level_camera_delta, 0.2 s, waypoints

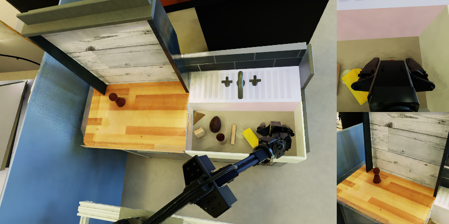R 112 765 177, 10 85 52, 99 -1 -17, 53. Camera 792, -29 91 31, 95 30 0

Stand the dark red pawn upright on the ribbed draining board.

R499475501501501502499
